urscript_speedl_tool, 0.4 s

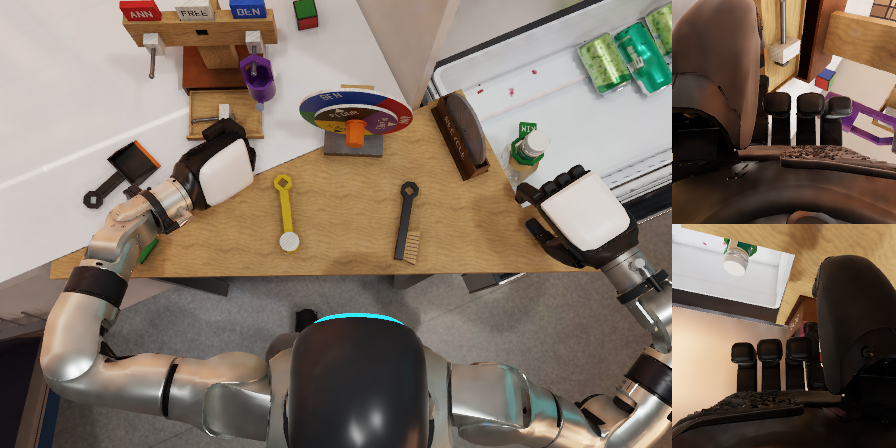R 283 801 164, -57 81 16, -48 -49 73, 31, tips -64 77 186, -70 126 191, -56 85 122, -74 95 116, -93 101 109. L -185 855 284, -5 78 63, -99 3 -11, 27, tips -24 -73 195, -26 -121 201, -29 -83 134, -49 -87 131, -70 -93 128. Camera 878, 0 98 18, 100 0 0

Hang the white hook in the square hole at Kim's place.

speedl(in_tool([0.000, 0.000, 0.000, 0.00, 0.00, 0.00]), a=5) # right
rq_move(162) # right
set_thumb([0.000, 0.000, 0.000]) # right
set_index([0.000, 0.000, 0.000]) # right
set_middle([0.000, 0.000, 0.000]) # right
set_ring([0.000, 0.000, 0.000]) # right
set_little([0.000, 0.000, 0.000]) # right
speedl(in_tool([-0.114, -0.001, 0.003, 0.14, 0.03, 0.50]), a=5) # left
rq_move(165) # left
set_thumb([0.000, 0.000, 0.000]) # left
set_index([0.000, 0.000, 0.000]) # left
set_middle([0.000, 0.000, 0.000]) # left
set_ring([0.000, 0.000, 0.000]) # left
set_little([0.000, 0.000, 0.000]) # left
